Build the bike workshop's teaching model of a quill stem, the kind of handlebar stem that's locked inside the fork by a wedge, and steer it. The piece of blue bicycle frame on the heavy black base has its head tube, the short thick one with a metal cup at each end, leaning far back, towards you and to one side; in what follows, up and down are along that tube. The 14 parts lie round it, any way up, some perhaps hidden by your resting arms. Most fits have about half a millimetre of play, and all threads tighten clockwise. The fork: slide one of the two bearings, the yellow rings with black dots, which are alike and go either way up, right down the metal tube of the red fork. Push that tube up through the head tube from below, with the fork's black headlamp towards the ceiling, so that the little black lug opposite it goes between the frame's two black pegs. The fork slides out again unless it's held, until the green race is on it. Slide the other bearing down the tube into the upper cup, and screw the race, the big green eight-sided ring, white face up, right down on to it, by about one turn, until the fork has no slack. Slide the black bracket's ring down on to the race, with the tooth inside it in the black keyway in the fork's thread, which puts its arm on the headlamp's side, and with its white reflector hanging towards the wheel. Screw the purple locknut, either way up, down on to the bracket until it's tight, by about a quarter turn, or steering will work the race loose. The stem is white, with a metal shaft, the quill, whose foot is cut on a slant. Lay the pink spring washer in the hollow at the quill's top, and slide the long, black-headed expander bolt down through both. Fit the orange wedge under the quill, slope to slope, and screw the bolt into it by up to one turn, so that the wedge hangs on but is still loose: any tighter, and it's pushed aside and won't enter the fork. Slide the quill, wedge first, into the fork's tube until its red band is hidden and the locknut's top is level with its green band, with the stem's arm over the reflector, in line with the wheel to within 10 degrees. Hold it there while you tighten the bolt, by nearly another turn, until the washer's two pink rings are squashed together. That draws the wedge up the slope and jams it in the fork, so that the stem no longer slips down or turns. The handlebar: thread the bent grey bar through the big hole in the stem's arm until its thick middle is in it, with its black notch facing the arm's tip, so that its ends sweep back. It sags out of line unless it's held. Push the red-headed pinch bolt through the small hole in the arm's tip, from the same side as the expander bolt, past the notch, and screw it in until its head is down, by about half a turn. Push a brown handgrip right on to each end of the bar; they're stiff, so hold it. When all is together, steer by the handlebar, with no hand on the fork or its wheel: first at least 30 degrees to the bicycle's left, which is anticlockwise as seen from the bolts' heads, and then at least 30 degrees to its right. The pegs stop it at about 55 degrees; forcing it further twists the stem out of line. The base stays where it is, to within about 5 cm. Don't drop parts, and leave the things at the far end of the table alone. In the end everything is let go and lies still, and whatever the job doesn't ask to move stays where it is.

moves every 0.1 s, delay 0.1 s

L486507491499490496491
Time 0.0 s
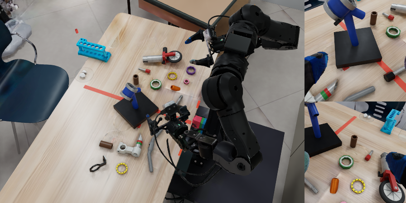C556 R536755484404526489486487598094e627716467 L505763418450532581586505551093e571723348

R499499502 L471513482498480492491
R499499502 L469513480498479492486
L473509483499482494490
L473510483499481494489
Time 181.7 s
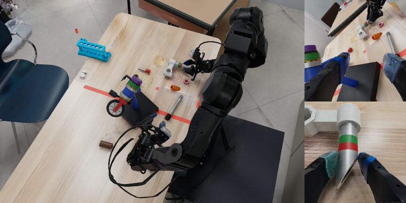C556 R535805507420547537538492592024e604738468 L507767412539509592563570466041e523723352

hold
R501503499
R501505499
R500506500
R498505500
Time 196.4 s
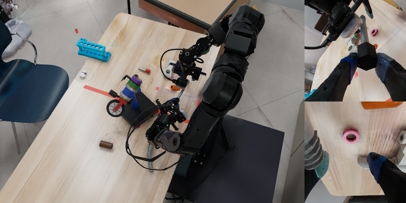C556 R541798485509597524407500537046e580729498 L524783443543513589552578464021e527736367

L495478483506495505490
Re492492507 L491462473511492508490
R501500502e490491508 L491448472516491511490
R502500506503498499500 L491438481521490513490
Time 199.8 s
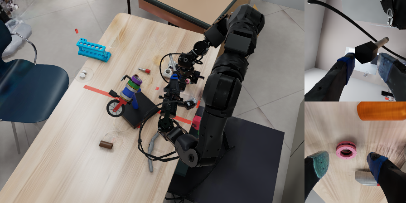C556 R540807487508597524407499537046e576729498 L521744445519473594506596527027e538734355

R503504501
R503502501501499499460
R502502501501499499460
R502501501501500499468
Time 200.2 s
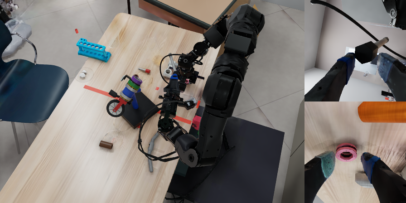C556 R540808487509597525407499537025e576729497 L521744445519473594506596527027e538734355

R502501501500500499476
R502501501500500499476
R502501501500500499476
R502501501
R502501501
R502501501
R502501501
R502501501
R502501501
R502501501
R502501501
R502501501501500500516
R502501501500500500516
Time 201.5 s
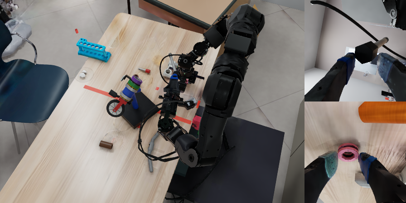C556 R540808487509596525407499536027e575729497 L521744445519473594506596527027e538734355

R502501500500500499512
hold
hold
hold
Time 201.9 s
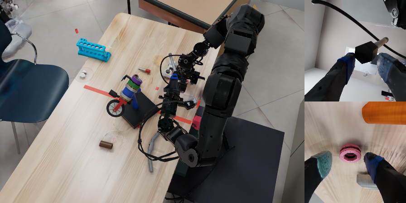C556 R541808487509596525407500536039e576729498 L521744445519473594506596527027e538734355

hold
R501491502
R502483503
R510474510
R517469517
R514464512497499506500
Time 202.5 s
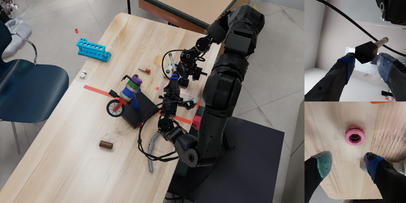C556 R545800491510596525407500537039e581723502 L521744445519473594506596527027e538734355

R507461500492497511500
R497459487486496518500
R490458483483496523500
R488459482483494524500
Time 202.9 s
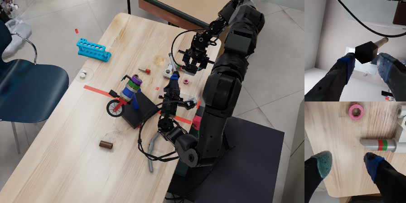C556 R545784488486599507407485535039e592707509 L521744445519473594506596527027e538734355

R488461484485494523500
R489461485486493523500
R489462486486491524500
R490464486487489524500
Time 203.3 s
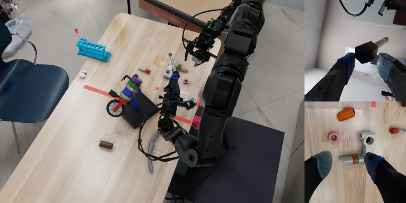C556 R540770482457589486413463532039e599691511 L521744445519473594506596527027e538734355

R492465486489488523500
R492466486491486522500
R491468487492485521500
R490470487494483521500
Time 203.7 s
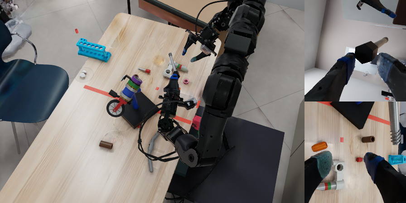C556 R534754475433562459426437524039e601680509 L521744445519473594506596527027e538734355

R489471487496481521500
R488473484497479520500
R487476482497479520500
R485488482498487514500
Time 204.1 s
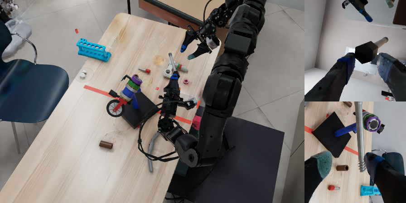C556 R531744469433543439439421511039e601682509 L521744445519473594506596527027e538734355

R484499484500494507500
R490501490500498503500
R495499497
hold
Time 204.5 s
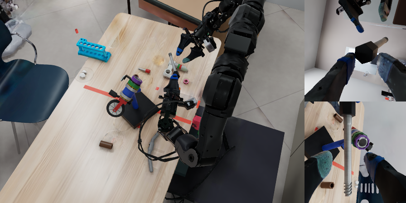C556 R526743463435535432447416508039e599689511 L521744445519473594506596527027e538734355

hold
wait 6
R497503495500500499500
R493506490499500498500
R491506488
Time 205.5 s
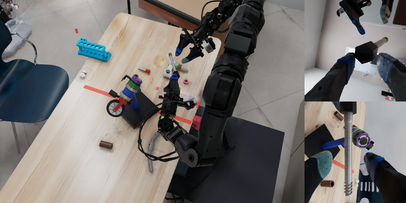C556 R525744462435536433445416507039e598691511 L521744445519473594506596527027e538734355

R491505489
R495503494
R496502495
R495503495
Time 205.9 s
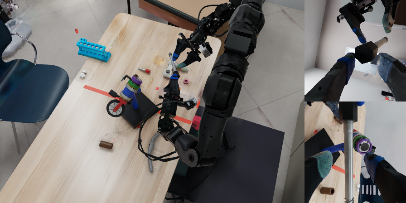C556 R522746459436536432446416508039e597696511 L521744445519473594506596527027e538734355

R494503494
R496502497
R497502498
R496502497
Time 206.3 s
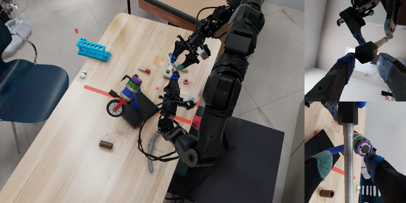C556 R521747457436536432446416508039e596699511 L521744445519473594506596527027e538734355

R496502496
R497501497
R497502498
R498501499
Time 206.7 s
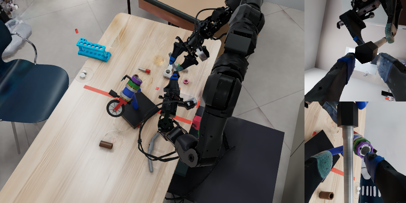C556 R519747455436536432446416508039e595701511 L521744445519473594506596527027e538734355

hold
R500501500500500500461
R500501500500500500461
R500501500500500500476
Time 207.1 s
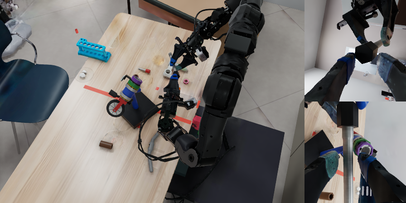C556 R519747455436535432446416508011e595701511 L521744445519473594506596527027e538734355

R500500500500500499490
R500500500500500499490
R500501500500500500490
hold
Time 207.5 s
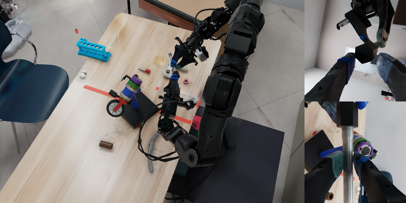C556 R519747455436536432446416507011e595701511 L521744445519473594506596527027e538734355

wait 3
L500500500500500500520
L500500500500500500520
L500500500500500500516
hold
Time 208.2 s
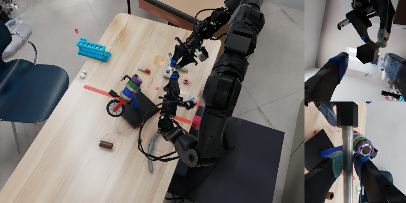C556 R519748456436536432445416507011e595702511 L521744445519473594505596527045e538734355

hold
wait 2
L500502495498498499500
L499502491496497499500
L500504490495498500500
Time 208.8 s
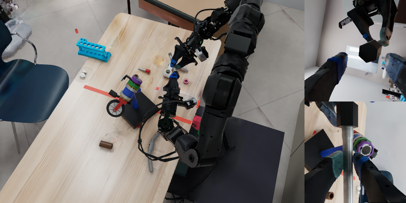C556 R519748456436536432445416507011e595702511 L520743445517473595505596527046e539733354

L502502494491495500500e516494489
L503500497487491500500e521491485
L504497497487489499500
L505498497487490499500
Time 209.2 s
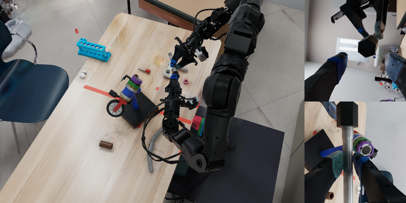C556 R519748456436536432445416507011e595702511 L520744443505489599503599510046e544729349

L506498498487491499500
L506497498486491500500
L506497498486491500500
L506497498487491499500
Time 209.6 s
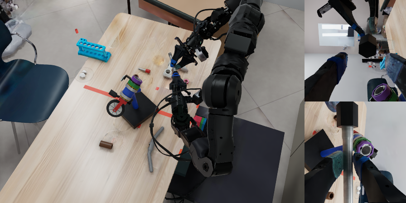C556 R519748456436536432446416507011e595702511 L521743443492507599503600493046e548725344

L505498499492495499500
L504498500
hold
L501502499
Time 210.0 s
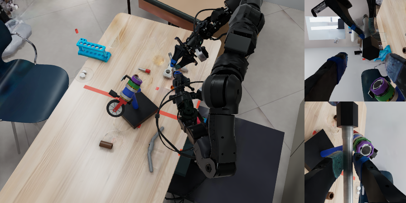C556 R519748456436536432446416507011e595702511 L522742443486516598504599485046e549723342

L501502499
L501502499
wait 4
L500503503
L499505507501501499500
L499504506
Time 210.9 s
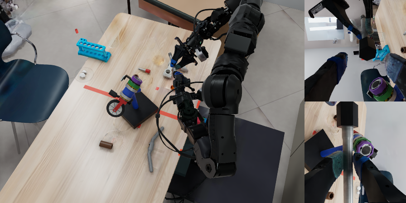C556 R519748456436536432446416507011e595702511 L522744443486517598505599484046e549723343

L497502507
L498502508
L498501508
L499501508
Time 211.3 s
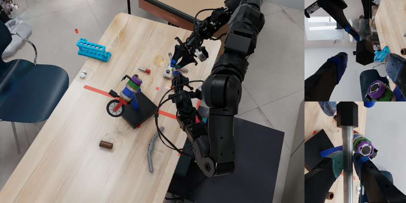C556 R519748456436536432446416507011e595702511 L522745445486517598505599484046e549726345

L499501508
L499500506
L499500505
L500500505
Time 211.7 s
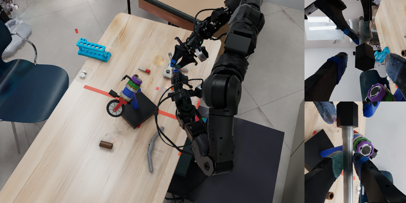C556 R519748456436536432446416507011e595702511 L521745448486517598505599484046e549728347

L500500503
L500499502
L499499502501500500460
L499499502501500500460
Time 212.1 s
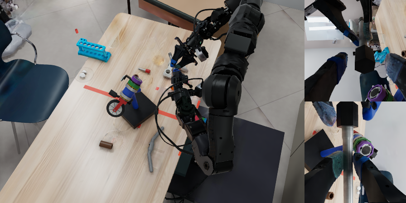C556 R519748456436536432446416507011e595702511 L521745448486517598505599484031e549729348

L500500501501500499470e495500500
L500500501500500499480e495499499
L501500500500501500480
L500500500500501500480
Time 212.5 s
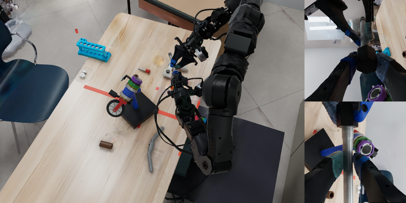C556 R519748456436537433445416507011e595702511 L521745449486516598505599485021e548729348

hold
hold
hold
hold
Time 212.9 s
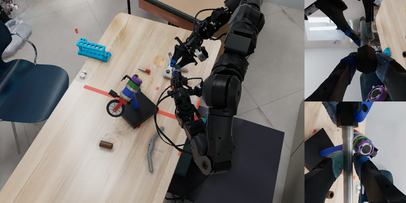C556 R519748456435536433446416507011e595702511 L521745449486516598505599485021e548729348

hold
R500499499500499500524
R500499500500499500524
R500500500500500500517
hold
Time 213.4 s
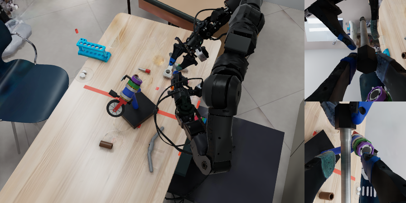C556 R519748456436536432445416507032e595701511 L521746449487516598505599484021e547729348

hold
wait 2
R506497507
R512494513
R521497519501501497500
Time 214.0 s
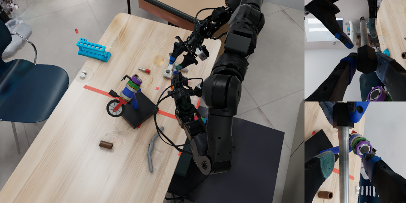C556 R520746458435535432446416507033e596698511 L521746449487516598505599484021e547729348

R528500521502503494500
R528519515505509488500
R525536506506515482500
R521539503505516480506 L495494495504503500490
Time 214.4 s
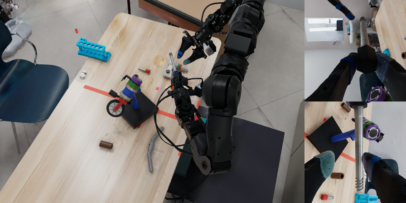C556 R530752465433549445436424510033e599689511 L521746449487516598505599484021e546728347

R517536506505516481506 L489488491509507500490
R513535509506515481506 L479484480516513501490
R512535508506514480500 L474482472521517501490
R508534511508513480500 L469491471522515503490
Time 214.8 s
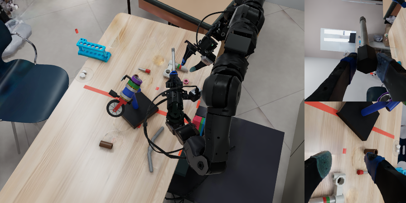C556 R535767470439572466421442520041e598693511 L516738442507492599507599508021e542727347

R507534511509512479500 L470497475523513503490
R504531513510511481500 L481501487514506501490
R501529516512510482500 L491503498503500501490
R501529517513508480505
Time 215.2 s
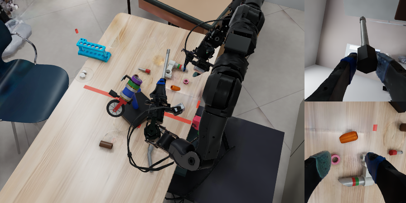C556 R539781475461591487410466527041e595705510 L508738435518473595506596526021e536730351

R499528516514507480505e485542487 Le506507505
R498527517515507481500e481542484 Le508508506
R502528515515507480500
R503527516516507478500
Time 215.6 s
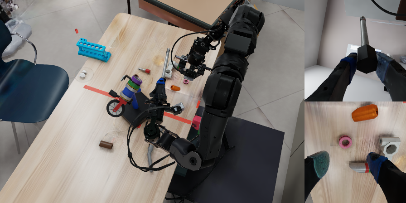C556 R540792482490599511406487531046e587720504 L508737435518472594505596527021e537731352

R501524516516508478500
R500514509509505488500
R500505504503502497500e490500500
R502501503e496496504
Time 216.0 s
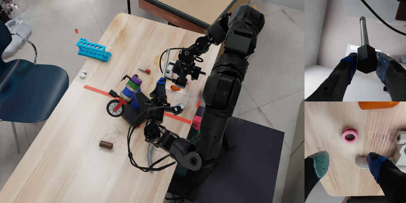C556 R540798485509597524407500536046e578728499 L509737435518472594506596527021e538732353

R501501503
R501501502
R501501502
hold
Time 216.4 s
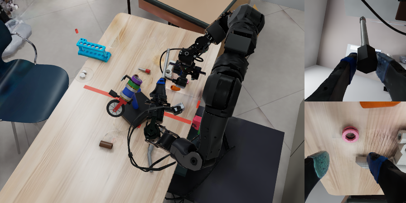C556 R540798485509596525407500536046e577727500 L508737435518472594506596527021e538732353

hold
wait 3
R500509502
R501515504500501500500
R502516503
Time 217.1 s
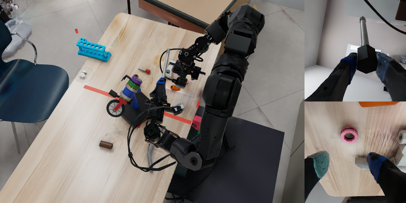C556 R540801487509596525407499537046e577727500 L508737435518472594506596527021e538732353

R501511500
R502510499499501499500
R502509499
R502509498
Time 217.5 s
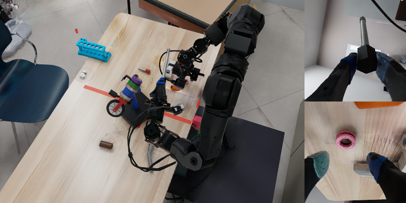C556 R540804488510596525408499538046e577728499 L509737435518472594506596527021e538732353

R502509498
R502507498
R503506498
R502507498
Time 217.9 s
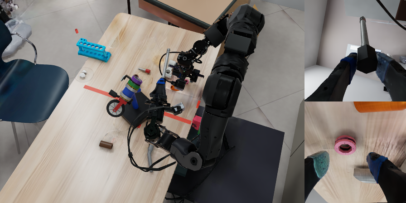C556 R540807489510596525408499538046e576729498 L509737435518472594506596527021e538732353

R502505497
R502503497
R501502497500500500460
R501502497500500500460
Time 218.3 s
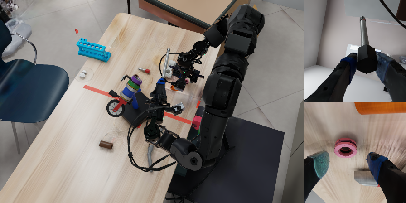C556 R541808489510596525408499539031e576729497 L509737435518472594506596527021e538732353

R501501497499500499469
R502501497499500499476
R501501497500500500476
R501501497500500500476
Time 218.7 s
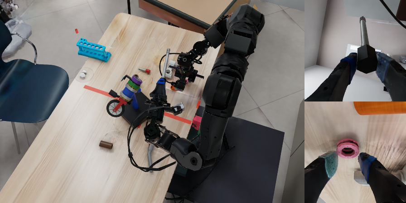C556 R540808489510596525408499538025e576730497 L509737435518472594506596527021e538732353

R501501497
R501501497
R501501497
R501501498
R501501498
R501501497
R501501498
R501501498
R502485496498500500490
R502469495498499501490
